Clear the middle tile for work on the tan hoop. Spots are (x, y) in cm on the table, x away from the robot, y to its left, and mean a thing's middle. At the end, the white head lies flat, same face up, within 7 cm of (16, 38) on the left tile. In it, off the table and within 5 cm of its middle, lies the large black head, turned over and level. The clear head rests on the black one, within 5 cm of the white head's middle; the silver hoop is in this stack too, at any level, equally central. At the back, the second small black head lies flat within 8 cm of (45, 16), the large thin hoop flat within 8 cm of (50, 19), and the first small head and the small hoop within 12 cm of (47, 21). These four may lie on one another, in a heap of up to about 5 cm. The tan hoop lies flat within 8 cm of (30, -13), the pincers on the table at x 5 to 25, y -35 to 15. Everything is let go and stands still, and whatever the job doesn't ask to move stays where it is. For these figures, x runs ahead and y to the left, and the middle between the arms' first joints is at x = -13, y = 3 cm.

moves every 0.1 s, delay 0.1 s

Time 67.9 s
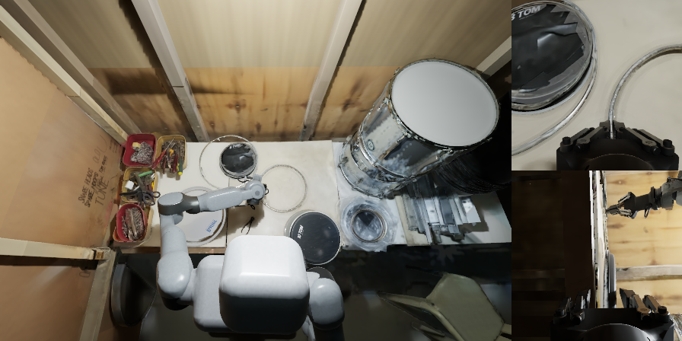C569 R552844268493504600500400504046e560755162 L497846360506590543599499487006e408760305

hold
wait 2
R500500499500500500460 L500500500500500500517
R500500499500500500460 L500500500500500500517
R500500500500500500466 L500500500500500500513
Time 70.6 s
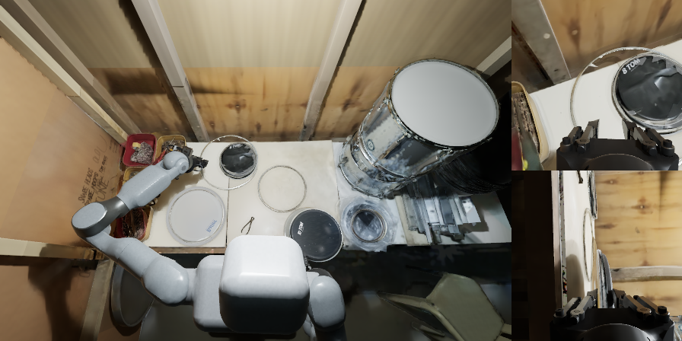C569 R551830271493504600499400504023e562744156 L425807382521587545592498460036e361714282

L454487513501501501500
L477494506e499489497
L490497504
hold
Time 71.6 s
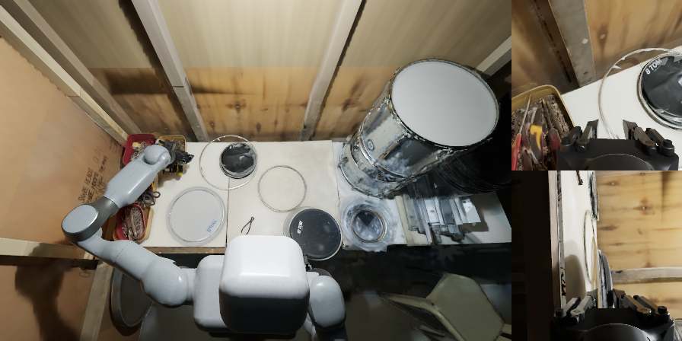C569 R551827276489509599503401510023e568739157 L411803386522586546591499458037e359707278

R486458548486485510490
R482449554486483510490
R480449554486483510490
R477449554486484510490
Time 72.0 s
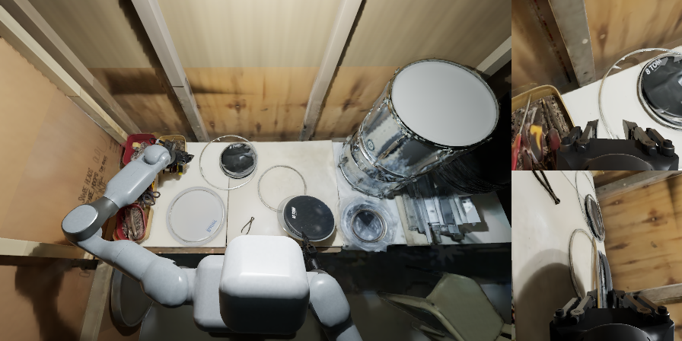C569 R547814293470527592514406532023e584730161 L411803386522586546591499458037e359707278

R474449554486485511490
R469449552486486513490
R466449552486487514490
R462451549485490516490
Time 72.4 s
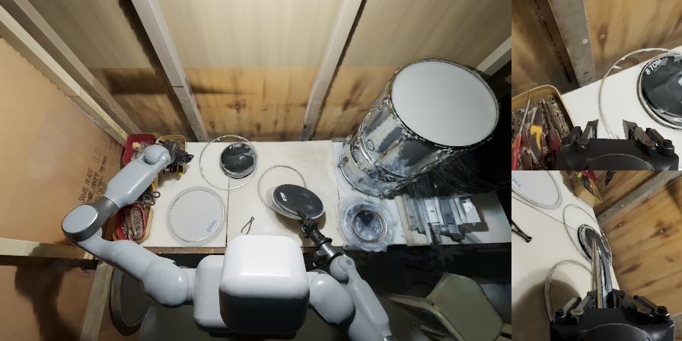C569 R539797314449539576525422557023e605729177 L411803386522586546591499458037e359707278

R458452546485491517490
R456458537484494518490
R458464531483496518490
R456474521482498519490
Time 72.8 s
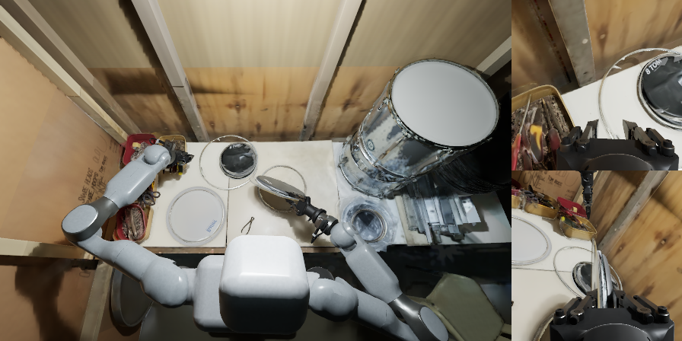C569 R523780331432540562541450577023e623730208 L411803386522586546591499458037e359707278

R458480518481500518490
R458490509479500517490
R460498505479500514490
R458514499475501513490
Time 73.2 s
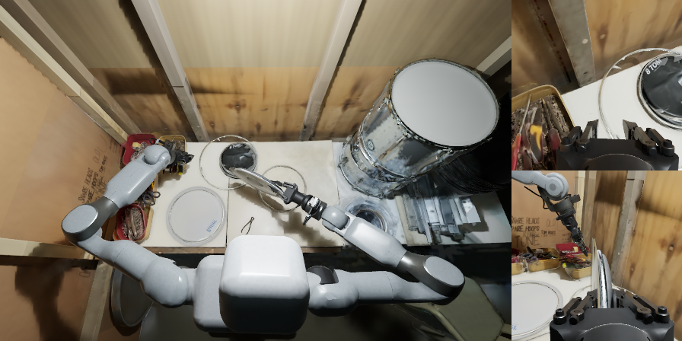C569 R506770339422532554554489584023e629708244 L411803386522586546591499458037e359707278

R453518494475501514490
R454523491475501514490
R455524491476502515490
R456531490475503515490
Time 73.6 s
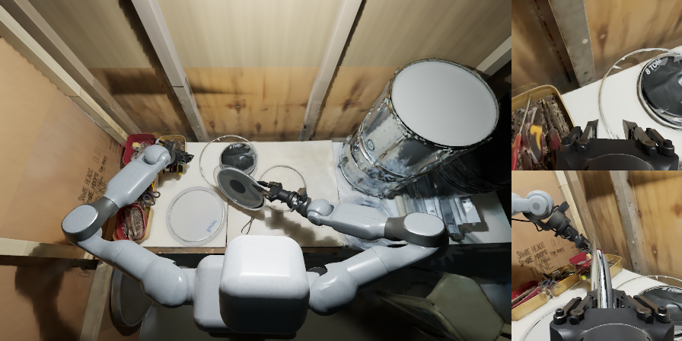C569 R487777339417531546555536575023e618698276 L411803386522586546591499458037e359707278

R455535489474504514490
R455541488474504513490
R454543486474504514490
R455548486473504513490
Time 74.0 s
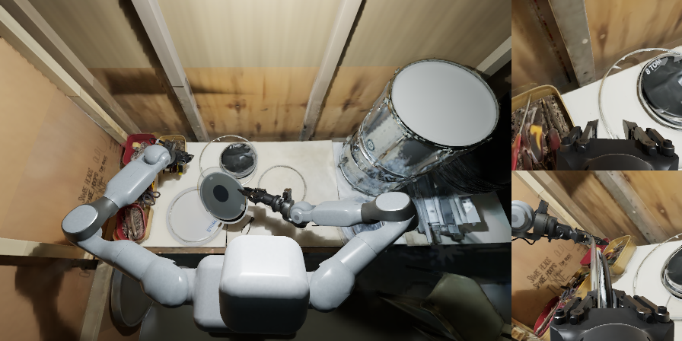C569 R472789336414530542550568554023e608709293 L411803386522586546591499458037e359707278

R454550486473504512490
R454550486473505512490
R455548485473506512490
R456544485474506511490
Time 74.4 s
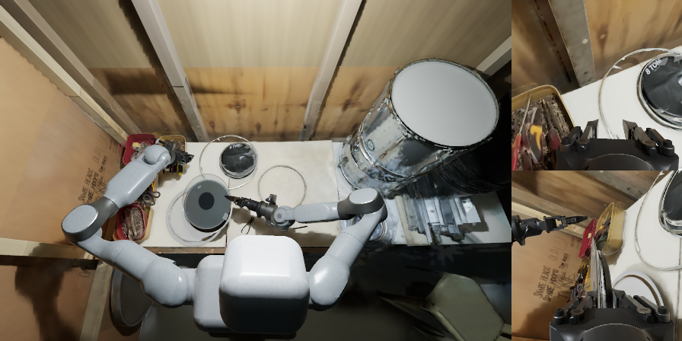C569 R453811332412530537537592513023e595734301 L411803386522586546591499458037e359707278

R457540486475505511490
R464533492485503507490
R472529497496501502490
R483522499e486528491
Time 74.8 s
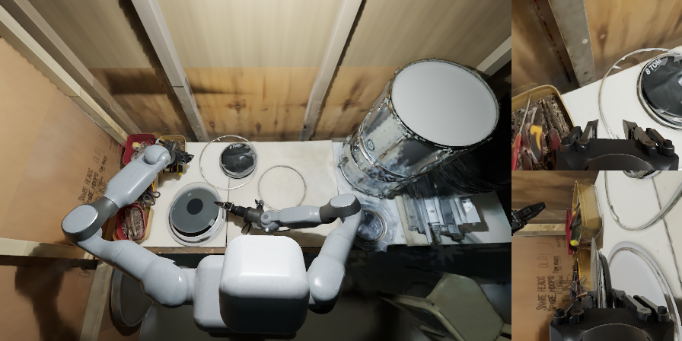C569 R440825329411530535528595490023e585751301 L411803386522586546591499458037e359707278

R491517499e494524487
R499510502
R500504502
hold
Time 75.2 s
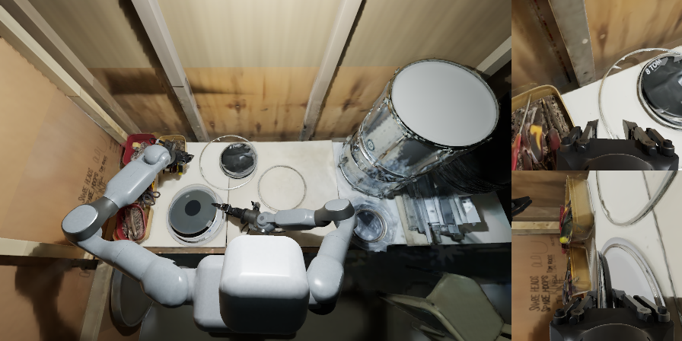C569 R437831328411530534528595490023e582758299 L411803386522586546591499458037e359707278

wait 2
R500504499
R500509496
R500508496499500500514
R500504498499500500506e501506495
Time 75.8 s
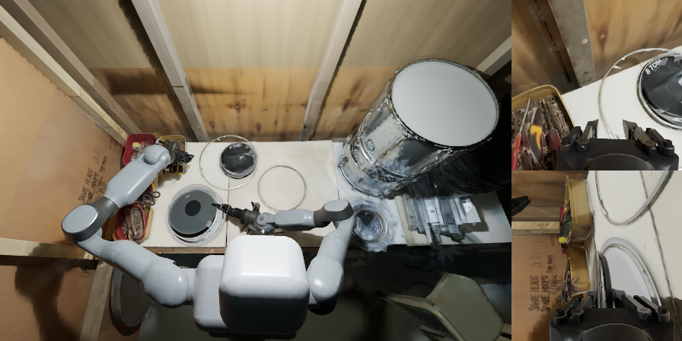C569 R436832328411529534528596490023e581759298 L411803386522586546591499458037e359707278

Re502504496
R502502501
R503502501
R502502501
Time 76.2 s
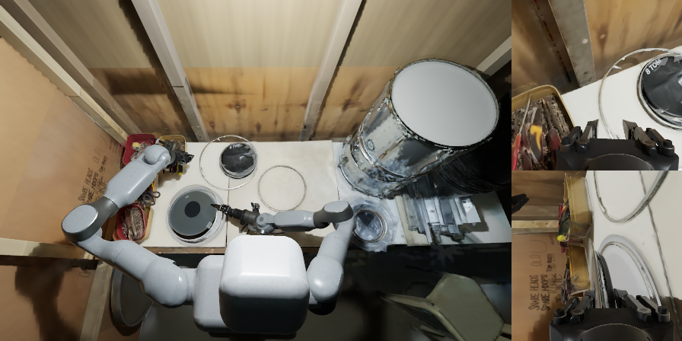C569 R436832327411529534527596490029e581760297 L411803386522586546591499458037e359707278

R502506501498501492509
R502510500495500485509
R502501497494499484518
R505497497495499484514e501486509
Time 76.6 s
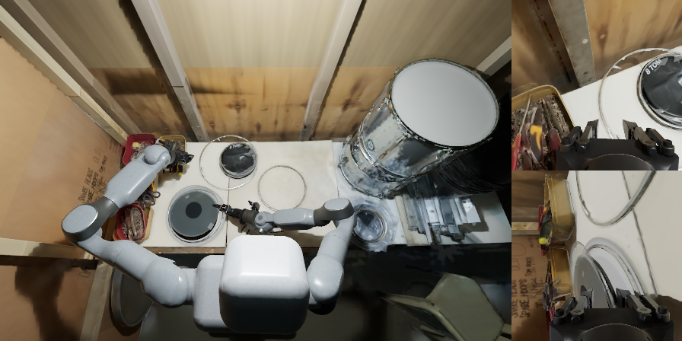C569 R438837327417545533541589484038e581757299 L411803386522586546591499458037e359707278

R509495494497499492509e510496497
R513493495
R520501493
R519501492
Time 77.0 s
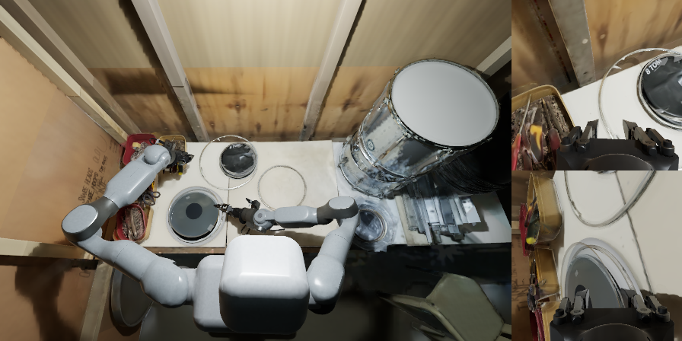C569 R442836326422554530550584481050e585754300 L411803386522586546591499458037e359707278

R519496491
R520490491e522496486
R526478491501500499500e530489483
R532469490
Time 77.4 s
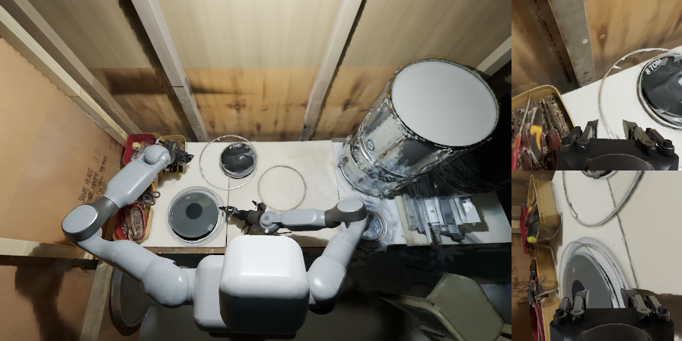C569 R451833321422555530551584481050e595749294 L411803386522586546591499458037e359707278

R542462488502501499505
R550461488503502497505
R554462487503502497507
R553461487503502497500
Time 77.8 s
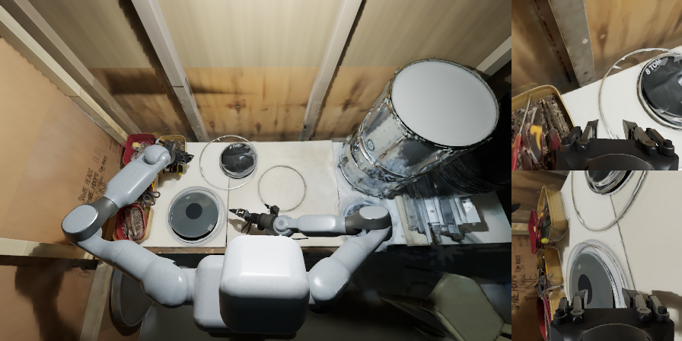C569 R466819316423556532553583483054e608740285 L411803386522586546591499458037e359707278

R545470490502502497500
R534475493502502498500
R519487497
R507495499
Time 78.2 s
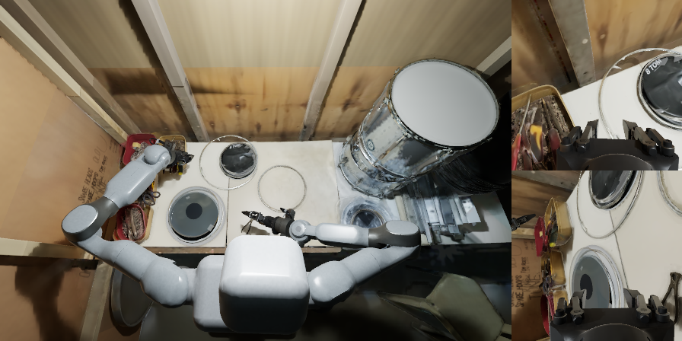C569 R481808312426557535555582484058e621728271 L411803386522586546591499458037e359707278

hold
hold
hold
hold
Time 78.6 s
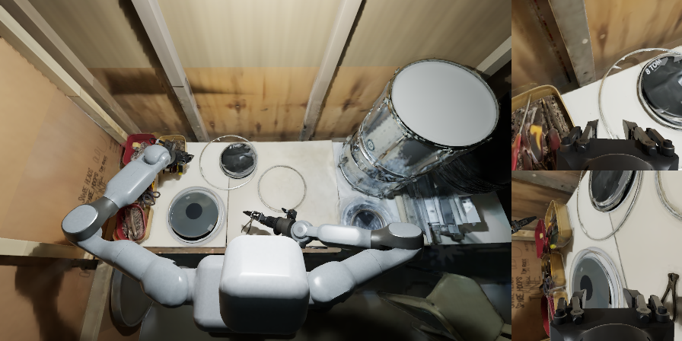C569 R482807311426557535555582484058e622727269 L411803386522586546591499458037e359707278

hold
hold
hold
hold
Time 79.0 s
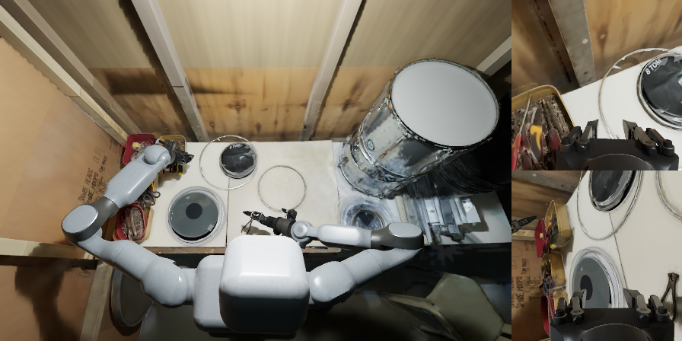C569 R482807311426557535556582484058e622727269 L411803386522586546591499458037e359707278

hold
hold
hold
hold
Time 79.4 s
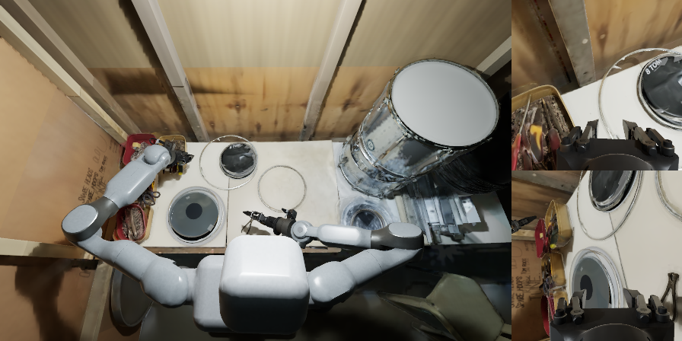C569 R482807311426557535556582484058e622727269 L411803386522586546591499458037e359707278

hold
hold
hold
hold
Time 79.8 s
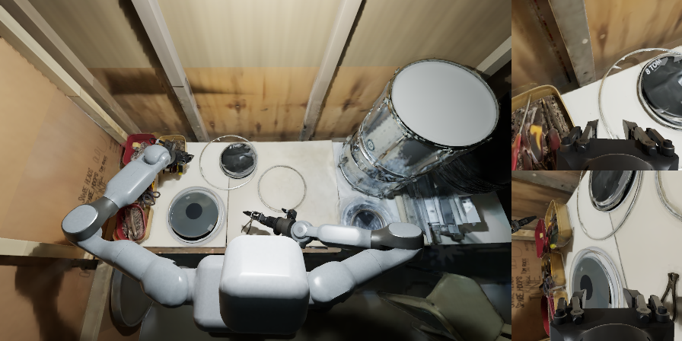C569 R482807311426557535556582484058e622727269 L411803386522586546591499458037e359707278

done
